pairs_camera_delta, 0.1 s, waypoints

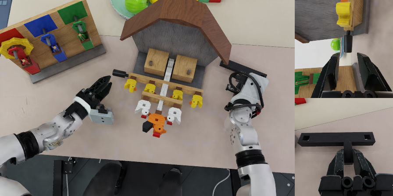R 285 -46 808, 34 -65 68, 92 38 -10, 14. L -109 -44 776, 61 -68 41, -3 49 87, 30. Camera 820, 0 -24 -97

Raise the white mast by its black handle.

R: position x=+0 y=+1 z=+0 rotation rx=-0.1 ry=-0.1 rz=-0.1 grip=-14 | L: position x=+5 y=-1 z=-1 rotation rx=+0.8 ry=-1.2 rz=+1.4 grip=+1
